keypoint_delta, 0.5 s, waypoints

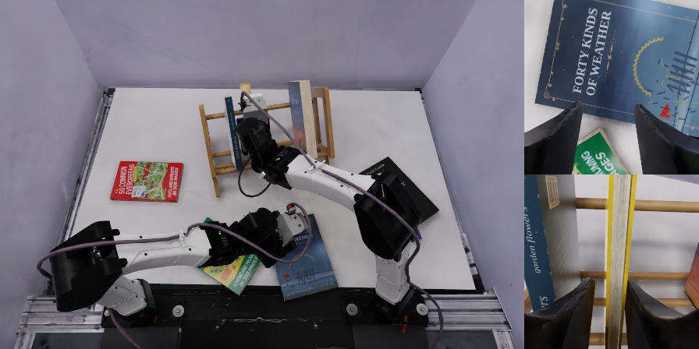R -22 778 589, -16 38 91, 98 -5 20, 29. L 50 877 309, 67 67 32, 42 0 -91, 48. Camera 953, 0 86 51, 100 0 0

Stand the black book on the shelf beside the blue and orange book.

R509470462493492502502495503 L500500500502500496498500504
